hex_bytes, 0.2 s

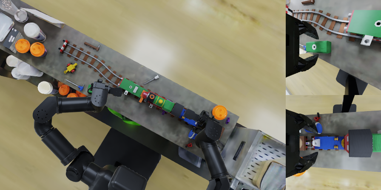R 334 1368 -60, 0 100 -1, 46 0 89, 81. L -289 1405 137, -26 97 4, -19 0 -98, 70. Camera 1438, 0 100 8, 100 0 0

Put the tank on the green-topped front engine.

80080080080080080022480B7FA82B800800800420
